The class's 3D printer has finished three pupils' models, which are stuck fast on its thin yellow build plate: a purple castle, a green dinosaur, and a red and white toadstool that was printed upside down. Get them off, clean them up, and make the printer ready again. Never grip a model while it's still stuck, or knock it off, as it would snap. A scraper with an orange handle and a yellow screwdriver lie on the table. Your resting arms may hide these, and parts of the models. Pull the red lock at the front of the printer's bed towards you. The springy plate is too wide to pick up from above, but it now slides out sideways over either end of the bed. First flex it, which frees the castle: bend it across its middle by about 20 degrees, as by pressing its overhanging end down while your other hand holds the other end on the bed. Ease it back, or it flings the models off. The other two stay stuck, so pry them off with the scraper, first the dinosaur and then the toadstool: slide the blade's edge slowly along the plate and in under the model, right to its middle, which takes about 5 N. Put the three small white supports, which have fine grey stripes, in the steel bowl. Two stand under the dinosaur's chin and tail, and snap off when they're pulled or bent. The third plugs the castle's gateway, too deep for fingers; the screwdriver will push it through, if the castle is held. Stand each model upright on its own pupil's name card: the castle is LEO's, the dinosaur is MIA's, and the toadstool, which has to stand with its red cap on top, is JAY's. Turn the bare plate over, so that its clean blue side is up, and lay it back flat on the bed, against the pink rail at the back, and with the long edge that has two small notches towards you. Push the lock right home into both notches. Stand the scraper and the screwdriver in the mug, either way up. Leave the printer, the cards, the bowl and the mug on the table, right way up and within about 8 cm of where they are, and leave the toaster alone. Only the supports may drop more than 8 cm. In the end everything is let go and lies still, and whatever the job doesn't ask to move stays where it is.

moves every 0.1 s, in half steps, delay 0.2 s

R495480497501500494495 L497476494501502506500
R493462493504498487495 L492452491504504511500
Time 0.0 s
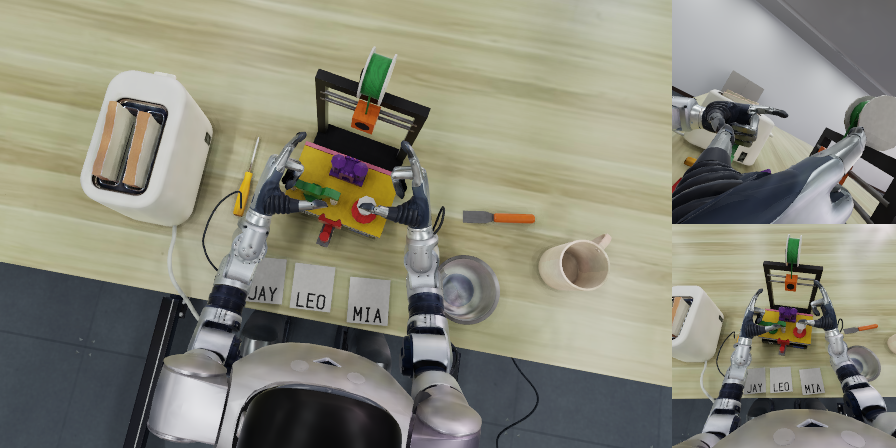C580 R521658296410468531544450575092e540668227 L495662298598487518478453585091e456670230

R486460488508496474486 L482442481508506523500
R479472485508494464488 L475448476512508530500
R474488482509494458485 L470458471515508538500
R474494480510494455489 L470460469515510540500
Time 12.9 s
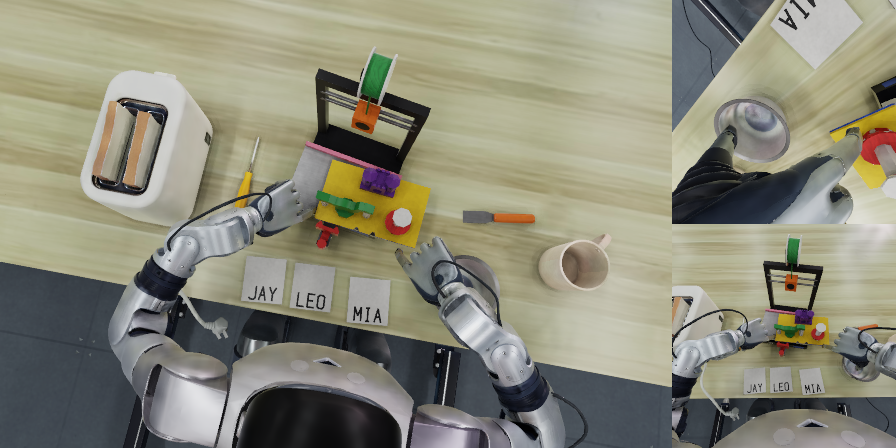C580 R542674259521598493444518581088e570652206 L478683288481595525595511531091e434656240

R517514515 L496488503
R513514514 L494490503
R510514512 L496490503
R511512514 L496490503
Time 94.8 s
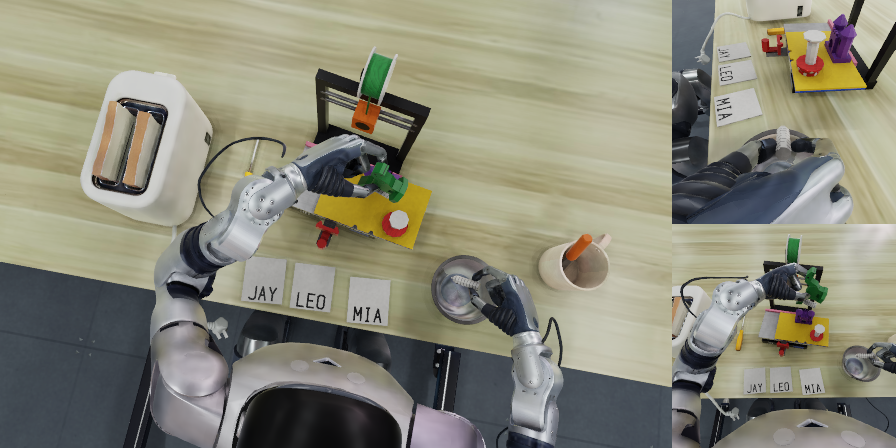C580 R560677256422552536542500591012e561649181 L517638288586537464543489590014e449652259

R510518490495502493492
R506514491495502495492
R503508493
R501506496
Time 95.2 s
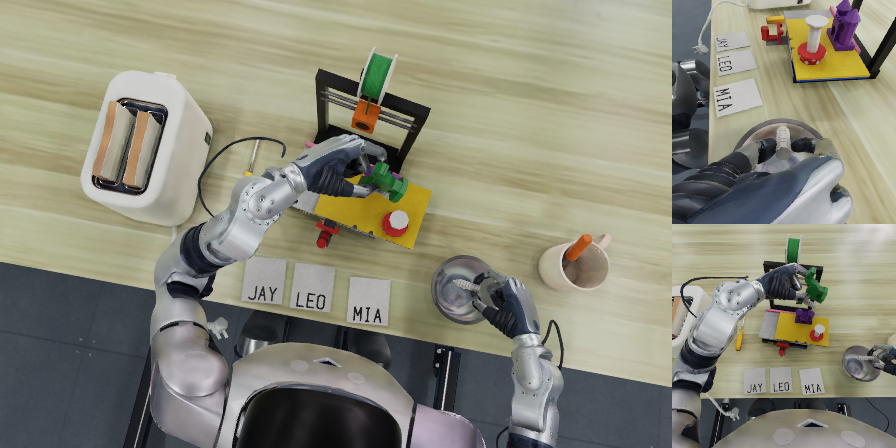C580 R562680254425556535543500590012e561649181 L517638288586537464543489590014e449652259

R501504496
R501504496
R502502498
hold
R502502498
R502502498
R502502498
R502502498
R502502498
R502502498
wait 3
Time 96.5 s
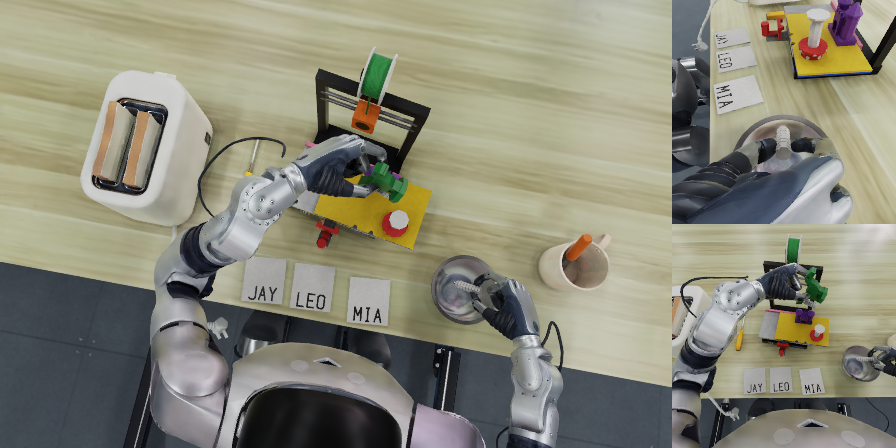C580 R562680254425556535543501590012e561649180 L517638288586537464543489590013e449652259

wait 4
R500500500500500500519
R500500500500500500519
R500500500500500500512
hold
hold
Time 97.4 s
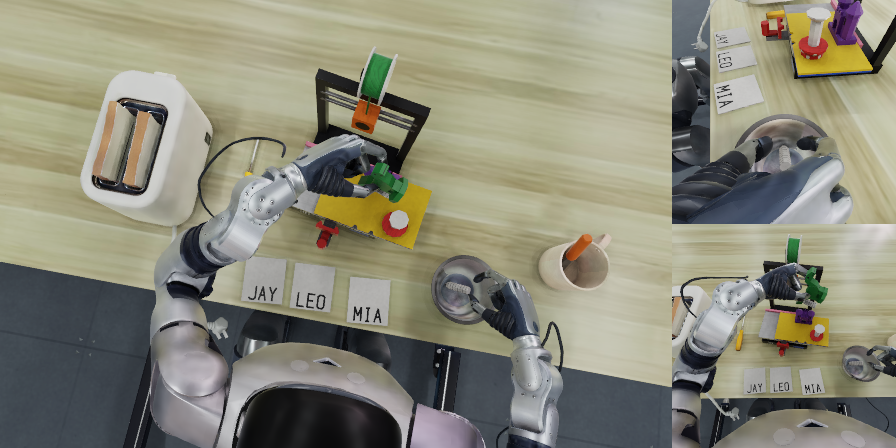C580 R562680254425557535543501590023e560649180 L517638288586537464543489590013e449652259

hold
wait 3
R490476510503498508500
R477452520509498517500
R460442536516498530500
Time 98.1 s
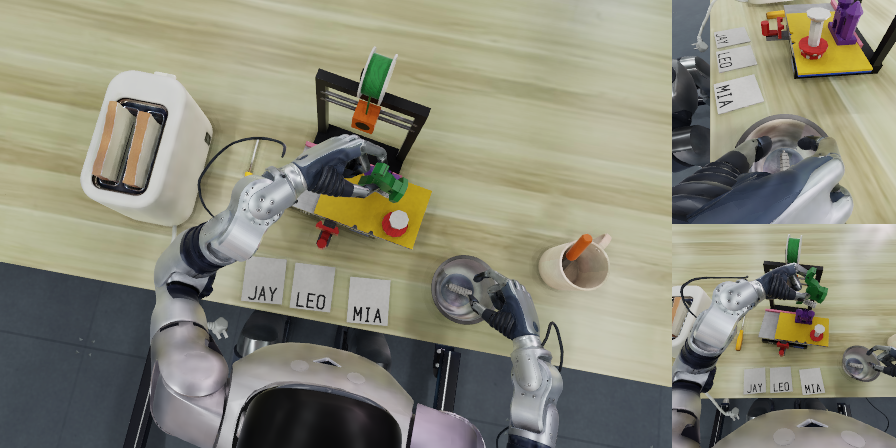C580 R562680254425556535543501590023e561649181 L517638288586537464543489590013e449652259

R450444548519498537500
R442450553522496543500
R438454552520496545500
R438456550520496545500
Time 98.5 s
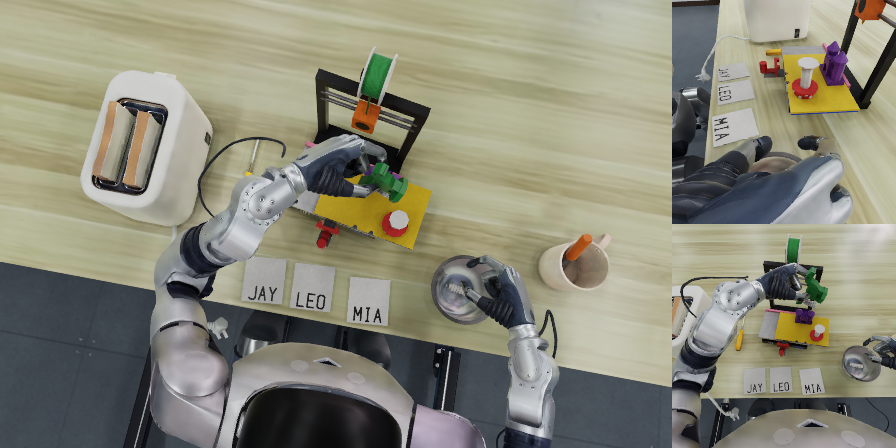C580 R554670262416537539542499591023e561652184 L517638288586537464543489590013e449652259

R436454550520496543500
R436456550520494543500
R436454550520494543500
R436456550520494543500
